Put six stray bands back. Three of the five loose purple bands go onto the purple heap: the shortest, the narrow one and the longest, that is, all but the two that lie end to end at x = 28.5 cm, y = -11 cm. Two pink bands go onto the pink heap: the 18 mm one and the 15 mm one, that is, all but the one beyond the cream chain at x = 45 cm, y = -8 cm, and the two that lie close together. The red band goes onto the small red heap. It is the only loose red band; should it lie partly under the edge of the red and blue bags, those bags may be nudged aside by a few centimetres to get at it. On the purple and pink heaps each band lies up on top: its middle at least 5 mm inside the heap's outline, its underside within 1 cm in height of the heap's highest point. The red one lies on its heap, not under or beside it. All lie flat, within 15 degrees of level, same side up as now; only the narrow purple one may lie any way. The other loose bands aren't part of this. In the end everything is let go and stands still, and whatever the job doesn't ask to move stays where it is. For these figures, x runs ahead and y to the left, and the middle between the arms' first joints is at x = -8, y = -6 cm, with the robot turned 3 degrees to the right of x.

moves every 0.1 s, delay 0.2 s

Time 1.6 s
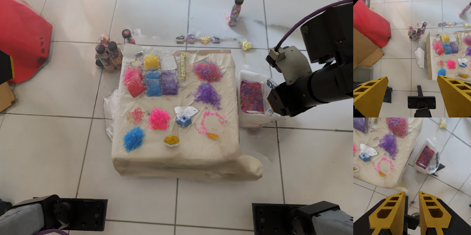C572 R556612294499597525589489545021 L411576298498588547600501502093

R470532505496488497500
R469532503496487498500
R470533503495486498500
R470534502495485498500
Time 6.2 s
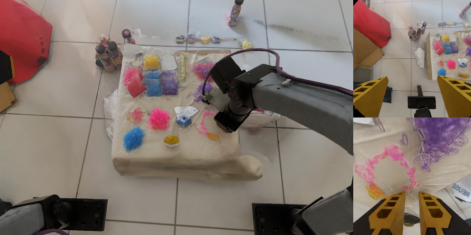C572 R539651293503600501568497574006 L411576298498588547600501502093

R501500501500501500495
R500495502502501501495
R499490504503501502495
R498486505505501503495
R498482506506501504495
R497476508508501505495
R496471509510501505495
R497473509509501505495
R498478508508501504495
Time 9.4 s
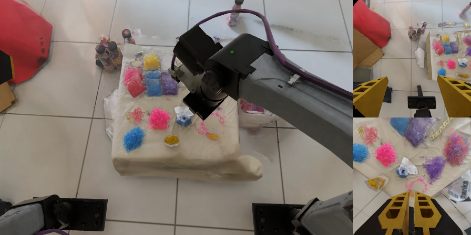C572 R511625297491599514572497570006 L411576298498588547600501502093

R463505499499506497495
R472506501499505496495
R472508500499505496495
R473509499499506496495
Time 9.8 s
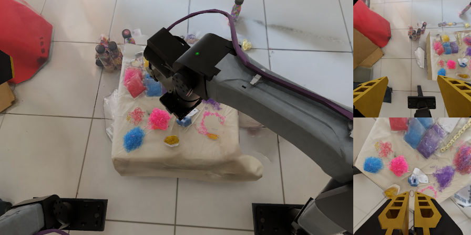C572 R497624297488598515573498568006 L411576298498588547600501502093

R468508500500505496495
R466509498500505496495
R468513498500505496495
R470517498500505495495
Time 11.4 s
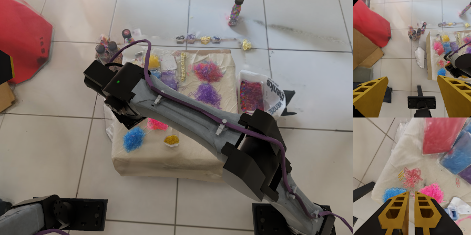C572 R468643296490598515580499560006 L411576298498588547600501502093

R493519504502501498495
R495521503502501497495
R496523502501501497495
R496520502502501497495
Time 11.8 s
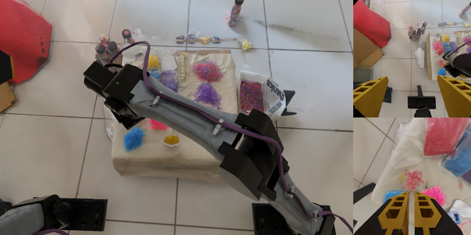C572 R468644296490598515581499559006 L411576298498588547600501502093

R495516503502501498495
R495515502502501498495
R495515502502501498495
R495515502502501498495
R495515502502501498495
R496512502
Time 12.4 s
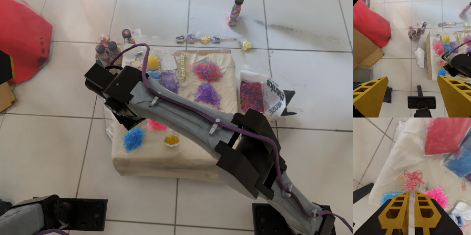C572 R468646296491598515581499559006 L411576298498588547600501502093

R497506502
R497498502
R498496503
R499497501
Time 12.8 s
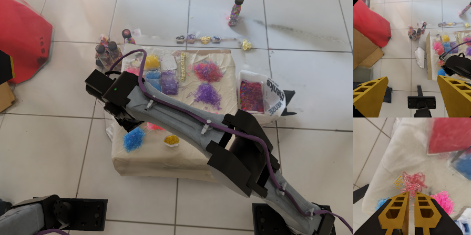C572 R467650296493598516581496559006 L411576298498588547600501502093

hold
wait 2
R501499499500500500514
R501499499500499500510
R500491500501500501507
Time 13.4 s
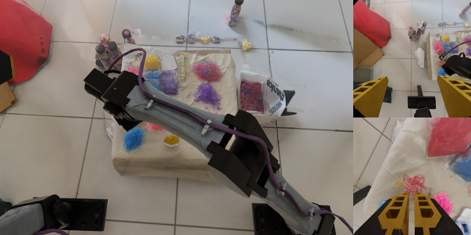C572 R467649297492598517581496558008 L411576298498588547600501502093

R499483501502499503500
R506471507501501502500
R513458514
R523455523501503502500
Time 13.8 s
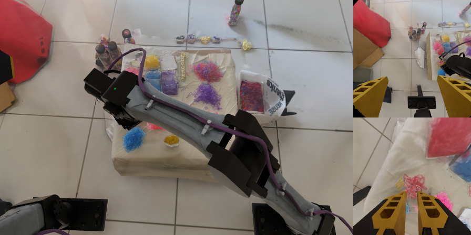C572 R466649297492598517581496558016 L411576298498588547600501502093

R534459529500503501500
R545465532499503499500
R536471522
R534476518498500499500
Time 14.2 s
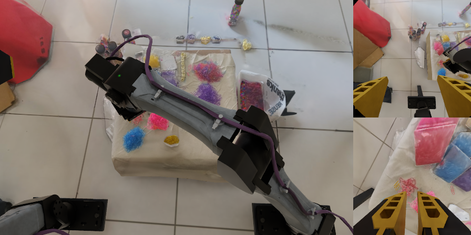C572 R471642305490597520584497554016 L411576298498588547600501502093

R534481517
R538484519497499499500
R533485514497499499500
R536484517497500500500
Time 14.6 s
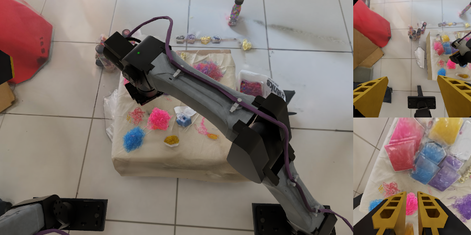C572 R479640313492597521585496552016 L411576298498588547600501502093

R536484518497500501500
R539483520
R530483514497499501500
R531484516
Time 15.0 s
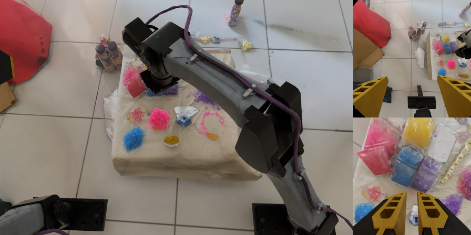C572 R489640322494598521587495549016 L411576298498588547600501502093

R532485517497499501500
R534486521498499502500
R526487515498499502500
R523498514497499502500
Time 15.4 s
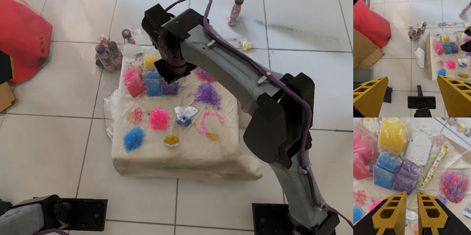C572 R497639329495598521588494546016 L411576298498588547600501502093

R517505512497498502500
R513510511496498502500
R511514510496498501500
R509517509496498501500
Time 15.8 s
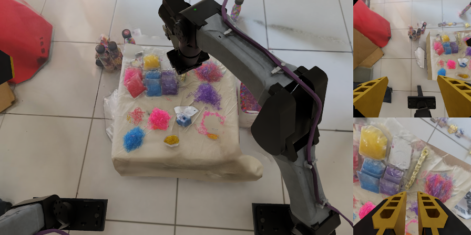C572 R504638334496598522589494544016 L411576298498588547600501502093

R510518508495499501500
R508513507496499502500
R505512504496498502500
R504512500496498501500
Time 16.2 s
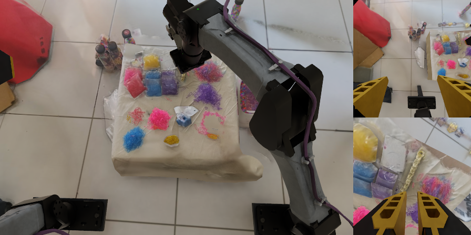C572 R506642337497598520590494544016 L411576298498588547600501502093

R502514499495498501500
R502516498495498501500
R502517498495498501500
R502513498495498501500
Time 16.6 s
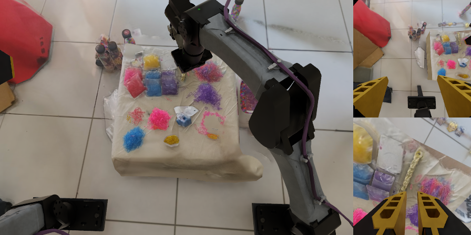C572 R507644338497598519590494544016 L411576298498588547600501502093

R502511498496498501500
R502510499496498501500
R502508499496498502500
R502508499496498502500
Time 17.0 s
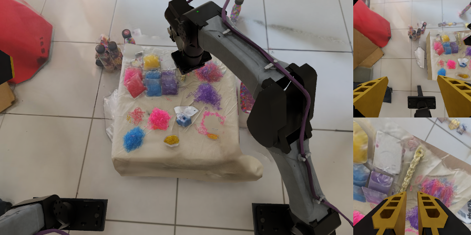C572 R507645337498598519590494544016 L411576298498588547600501502093

R502507499496498502500
R502506499497498501500
R503503499
R502500499
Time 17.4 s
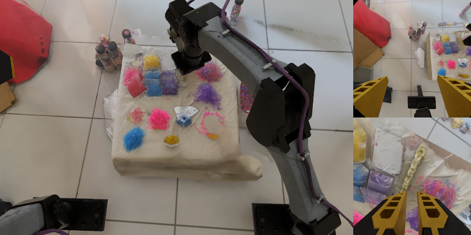C572 R507647337496599517589496545016 L411576298498588547600501502093

R501499498
hold
hold
hold
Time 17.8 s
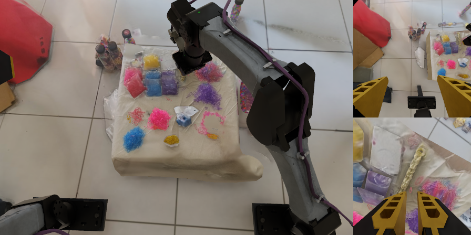C572 R507647338495599516589497546016 L411576298498588547600501502093

R501505499499501500500
R501510498498501499500
R502514497497500498500
R503518496496501498500
R502518497496501498500
R502514497497501498500
R502511498
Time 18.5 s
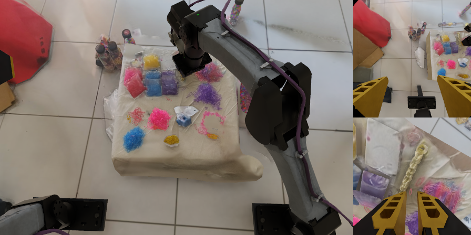C572 R508651337497599514589497546016 L411576298498588547600501502093

R502511497
R503511497
R503511497
R503511496497501498500
R503511496497500498500
R503511496497500498500
R502511497
R503510497
R503510497
R502510497498501499493
R502510497498501499493
R503510497498501498495
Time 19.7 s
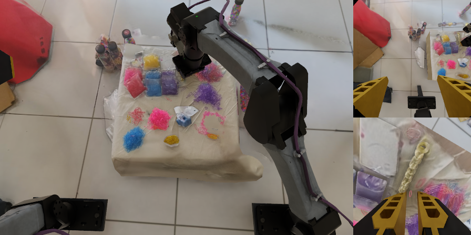C572 R507651337496599513589497546012 L411576298498588547600501502093

R503510497
R503510497498500498494
R502511496498500498495
R501505497499500499500
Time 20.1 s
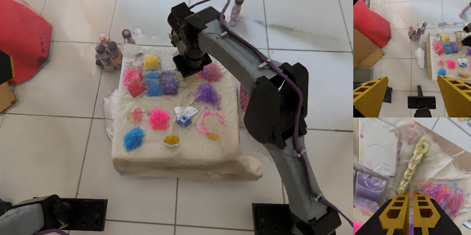C572 R508651337497599513589497546002 L411576298498588547600501502093

R500499498500500500500
R499494499501500500500
R499489500502500501499
R499485501503500501499
R498482501503500501499
R498479501504500502499
R498476502505500502499
R498472503505500503499
R498468503506500503499
R497468503506500503499
R497468503506500503499
R497468503506500503499
R497468503506500503499
R497469503506500503499
R497468503506500503499
R498469503506500503499
R498469505506500503499
R498473505506500503499
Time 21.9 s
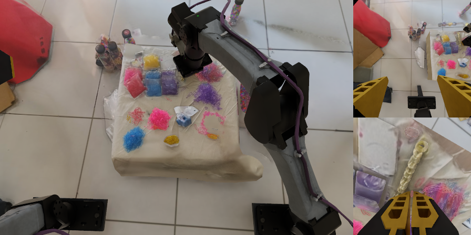C572 R508650337497599513589497546002 L411576298498588547600501502093

R498482504504500502499
R499493502
R500503500
R500505500
